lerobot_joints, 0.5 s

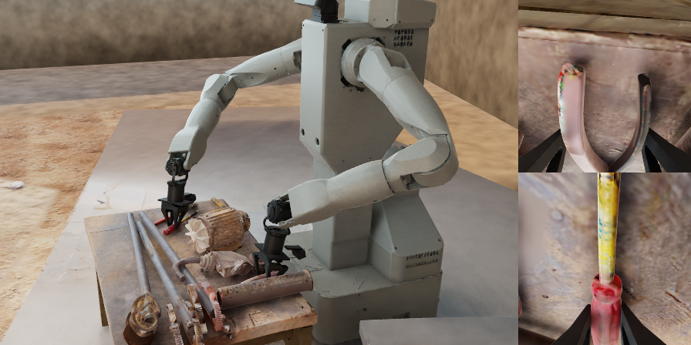R joints -65 -33 99 79 95 51 12, 614 -73 18, 16 15 -98, -69 73 0, 22. L joints 16 70 -53 -107 -72 -33 46, 438 373 17, 23 3 -97, -9 100 1, 58. Camera 959 1764 889, -32 -88 -34, -94 34 0
{"right_j1.pos": -65.3, "right_j2.pos": -33.3, "right_j3.pos": 98.8, "right_j4.pos": 78.9, "right_j5.pos": 94.8, "right_j6.pos": 50.9, "right_j7.pos": 12.1, "right_grip.pos": 25, "left_j1.pos": 16.1, "left_j2.pos": 69.7, "left_j3.pos": -52.8, "left_j4.pos": -106.6, "left_j5.pos": -72.0, "left_j6.pos": -33.4, "left_j7.pos": 45.7, "left_grip.pos": 64}

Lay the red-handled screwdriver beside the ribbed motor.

{"right_j1.pos": -64.9, "right_j2.pos": -35.1, "right_j3.pos": 95.5, "right_j4.pos": 83.1, "right_j5.pos": 87.9, "right_j6.pos": 53.4, "right_j7.pos": 20.2, "right_grip.pos": 0, "left_j1.pos": 16.1, "left_j2.pos": 69.7, "left_j3.pos": -52.9, "left_j4.pos": -106.8, "left_j5.pos": -72.0, "left_j6.pos": -33.3, "left_j7.pos": 46.1, "left_grip.pos": 81}
